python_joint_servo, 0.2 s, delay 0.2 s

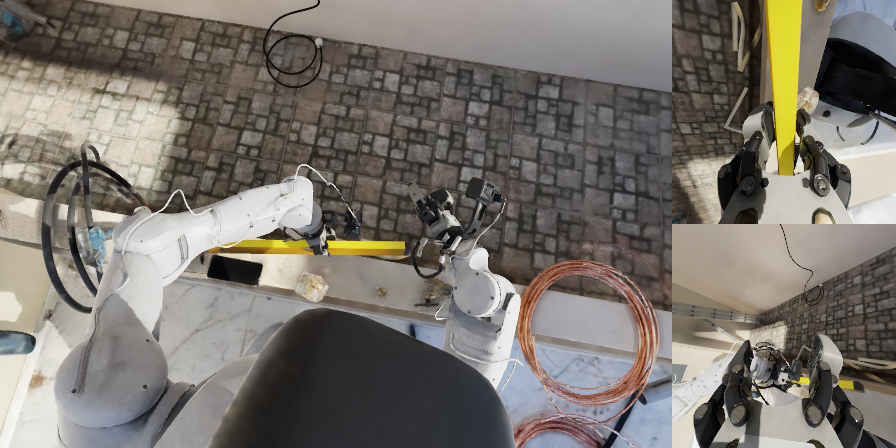R joints -75 -82 77 -111 -36 13 49, 498 -39 438, 71 64 -30, 28 -64 -71, 78. L joints 38 -59 -14 -70 32 -31 -53, 364 129 142, -12 -34 -93, -90 -35 24, 26. Camera 178 25 1214, 23 9 -97, 37 -93 0
right.servo_j([-1.314, -1.424, 1.351, -1.941, -0.630, 0.224, 0.858])
right.gripper.move(0.078)
left.servo_j([0.671, -1.029, -0.240, -1.227, 0.565, -0.549, -0.925])
left.gripper.move(0.026)

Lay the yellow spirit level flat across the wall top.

right.servo_j([-1.406, -1.452, 1.308, -1.944, -0.667, 0.284, 0.829])
right.gripper.move(0.076)
left.servo_j([0.665, -1.085, -0.291, -1.111, 0.433, -0.503, -0.971])
left.gripper.move(0.000)
